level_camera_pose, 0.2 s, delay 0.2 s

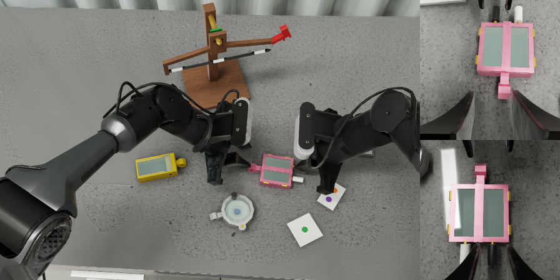R 145 663 305, -46 88 9, 19 -1 98, 20. L 31 669 322, 62 79 -2, -12 7 -99, 30. Camera 715, -4 88 47, 100 4 0
R536666326454588509519499598020 L508667330562579498488507401030

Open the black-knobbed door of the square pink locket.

R536666326454588510519499598019 L510667328566574488481501402030
